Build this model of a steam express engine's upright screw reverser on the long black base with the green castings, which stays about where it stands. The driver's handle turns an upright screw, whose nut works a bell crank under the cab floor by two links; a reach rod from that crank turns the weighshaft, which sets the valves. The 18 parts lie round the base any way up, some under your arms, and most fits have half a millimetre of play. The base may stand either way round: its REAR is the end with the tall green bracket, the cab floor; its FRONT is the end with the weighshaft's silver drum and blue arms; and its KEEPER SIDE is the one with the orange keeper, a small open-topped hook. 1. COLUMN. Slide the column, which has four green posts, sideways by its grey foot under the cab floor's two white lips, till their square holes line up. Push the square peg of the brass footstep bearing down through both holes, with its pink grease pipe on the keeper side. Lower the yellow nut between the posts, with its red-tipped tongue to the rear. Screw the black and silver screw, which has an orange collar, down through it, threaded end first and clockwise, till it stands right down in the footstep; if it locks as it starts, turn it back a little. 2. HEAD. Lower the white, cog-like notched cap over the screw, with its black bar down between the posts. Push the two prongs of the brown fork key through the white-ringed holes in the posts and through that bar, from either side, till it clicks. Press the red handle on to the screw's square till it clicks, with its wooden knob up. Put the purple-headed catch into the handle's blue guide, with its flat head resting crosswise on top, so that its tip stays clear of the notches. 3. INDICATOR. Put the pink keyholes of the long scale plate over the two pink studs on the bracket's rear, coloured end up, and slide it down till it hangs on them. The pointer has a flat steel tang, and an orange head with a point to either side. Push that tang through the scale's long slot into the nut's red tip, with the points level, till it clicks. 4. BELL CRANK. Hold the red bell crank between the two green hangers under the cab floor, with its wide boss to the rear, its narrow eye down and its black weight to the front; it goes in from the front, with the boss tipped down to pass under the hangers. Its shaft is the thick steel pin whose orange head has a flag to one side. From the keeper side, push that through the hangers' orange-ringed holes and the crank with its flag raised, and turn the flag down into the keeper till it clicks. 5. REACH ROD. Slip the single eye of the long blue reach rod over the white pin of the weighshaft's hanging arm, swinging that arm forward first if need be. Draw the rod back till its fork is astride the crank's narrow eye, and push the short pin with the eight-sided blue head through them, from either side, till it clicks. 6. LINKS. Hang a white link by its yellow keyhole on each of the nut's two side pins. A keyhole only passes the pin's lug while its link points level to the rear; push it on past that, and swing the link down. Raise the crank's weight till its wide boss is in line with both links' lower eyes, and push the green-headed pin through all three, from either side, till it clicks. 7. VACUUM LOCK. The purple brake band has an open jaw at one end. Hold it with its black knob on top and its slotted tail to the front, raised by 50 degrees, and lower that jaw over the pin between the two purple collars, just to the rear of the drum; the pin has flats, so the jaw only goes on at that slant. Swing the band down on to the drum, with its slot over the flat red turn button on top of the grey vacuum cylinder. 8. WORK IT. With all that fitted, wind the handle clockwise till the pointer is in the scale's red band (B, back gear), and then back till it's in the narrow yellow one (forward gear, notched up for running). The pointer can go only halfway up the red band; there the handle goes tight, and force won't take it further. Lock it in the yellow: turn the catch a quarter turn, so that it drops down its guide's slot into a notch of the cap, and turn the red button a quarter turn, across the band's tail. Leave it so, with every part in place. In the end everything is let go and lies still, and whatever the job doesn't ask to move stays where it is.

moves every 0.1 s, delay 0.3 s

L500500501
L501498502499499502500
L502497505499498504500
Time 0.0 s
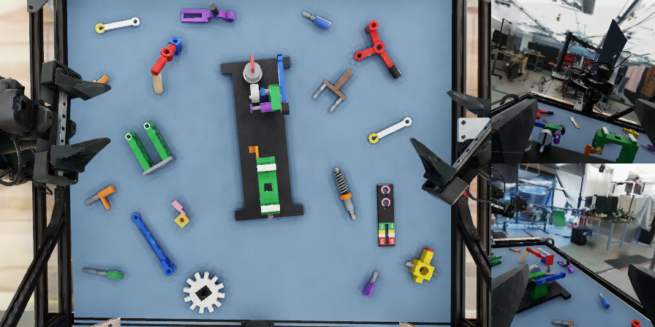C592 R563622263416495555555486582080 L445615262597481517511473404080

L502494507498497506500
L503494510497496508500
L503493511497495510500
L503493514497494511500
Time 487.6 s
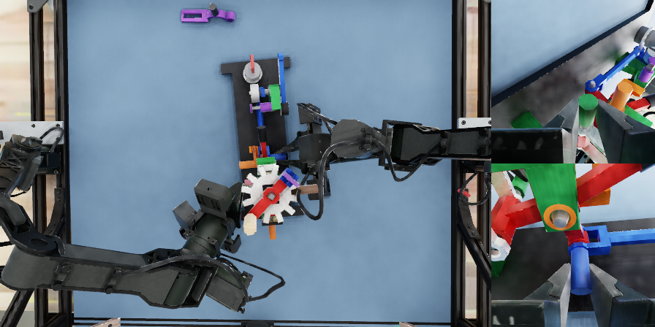C592 R509669246415550485489511599013 L492659232542562567492429570014

L503500500
hold
hold
hold
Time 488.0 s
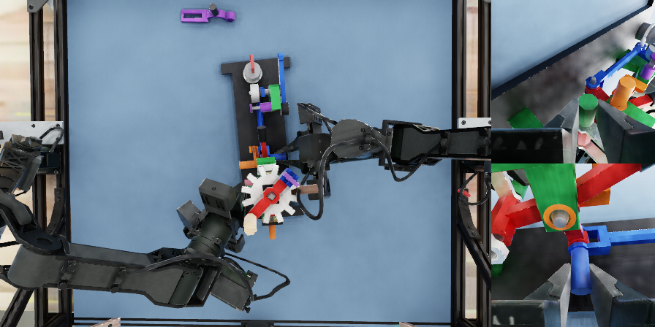C592 R509669246415550485489511599013 L493659232542562567492429570014

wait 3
L500501501500501500517
L500500500499501500517
L500500500500500500514
hold
hold
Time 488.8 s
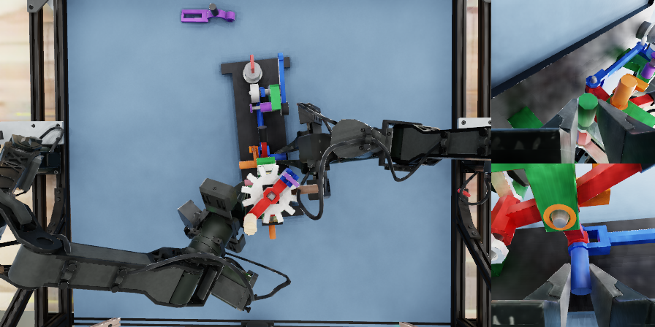C592 R509669246415550485489511599013 L494659232542562566492430570021

hold
hold
L497497497
L495493492
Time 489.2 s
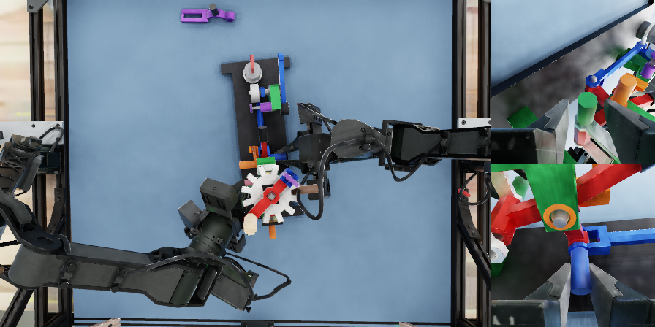C592 R509669246415550485489511599013 L494659232542562567492429570029

L494491490
L494491492
L494484492
L494478491
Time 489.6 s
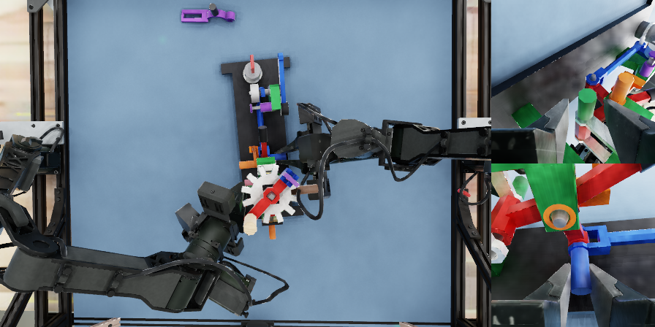C592 R509669246415550485489511599013 L492658230542562567492429570029

L494475490
L493476490
L496485494
L499494499
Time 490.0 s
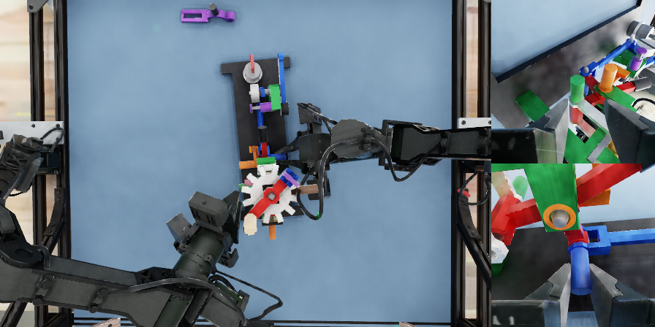C592 R509669246415550485489511599013 L490651226542562567492429570029

hold
hold
hold
hold
